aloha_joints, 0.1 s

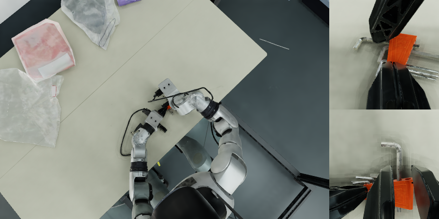R joints -32 -39 5 -2 107 71 -71, 297 -198 22, 42 -4 -91, -7 -100 1, 17. L joints -43 -1 -36 42 -4 -3 -38, 280 -153 12, 17 -93 -32, -98 -18 -1, 0. Camera 172 -70 900, 12 -9 -99, -67 -75 -1
[-0.750, -0.014, -0.633, 0.726, -0.077, -0.048, -0.656, 0.00, -0.561, -0.674, 0.094, -0.032, 1.864, 1.248, -1.244, 0.20]

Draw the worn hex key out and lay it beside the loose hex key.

[-0.760, -0.010, -0.633, 0.737, -0.081, -0.014, -0.669, 0.00, -0.587, -0.658, 0.099, 0.002, 1.810, 1.237, -1.200, 0.19]
